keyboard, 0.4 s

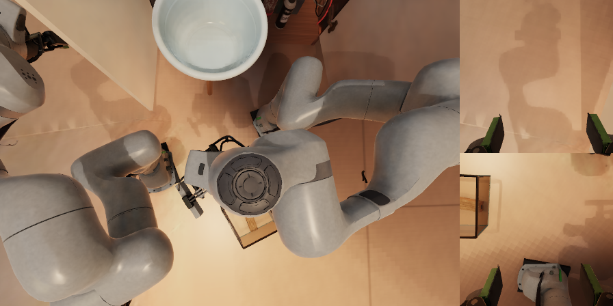R 30 552 -23, -3 100 0, -58 -2 82, 82. L -459 570 316, -17 88 45, 93 0 36, 88. Camera 962, 9 100 5, 100 -9 0

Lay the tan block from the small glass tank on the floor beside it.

R> d19 f28 s48 q11 x6
